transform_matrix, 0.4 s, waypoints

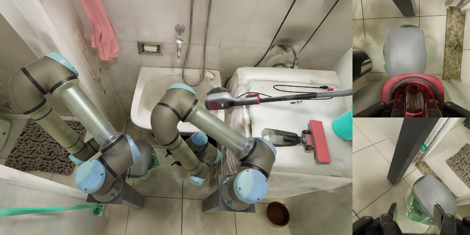R 205 24 682, -16 54 -83, 66 68 32, 59. L 326 394 676, 11 -12 -99, 2 99 -12, 23. Camera -136 -25 1857, 48 2 -88, 6 -100 1
right matrix: -0.731 0.664 -0.155 0.205 0.501 0.678 0.538 0.024 0.462 0.316 -0.829 0.682; gripper: 0.059
left matrix: -0.994 0.022 0.109 0.326 0.009 0.993 -0.119 0.394 -0.110 -0.117 -0.987 0.676; gripper: 0.023

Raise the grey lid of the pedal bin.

right matrix: -0.832 0.551 0.060 0.241 0.433 0.579 0.691 0.038 0.347 0.601 -0.720 0.558; gripper: 0.060
left matrix: -0.993 0.015 0.117 0.321 0.001 0.993 -0.119 0.391 -0.118 -0.118 -0.986 0.672; gripper: 0.042
